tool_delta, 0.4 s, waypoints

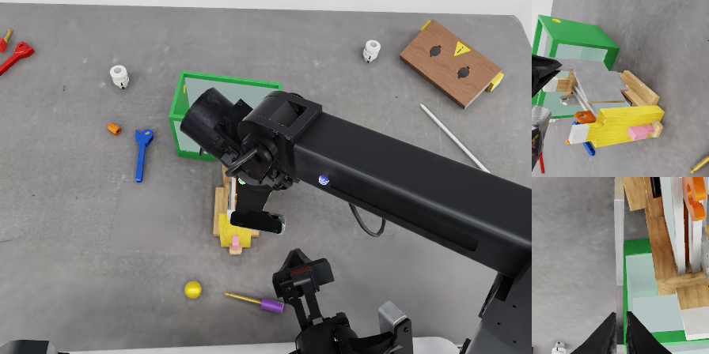R 34 558 317, 10 87 48, -97 -2 24, 4. L 77 534 127, -7 59 81, 31 78 -54, 98. Camera 704, 5 89 46, 100 -5 0

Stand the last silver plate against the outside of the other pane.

R501501504502499499496 L499497499503499501501
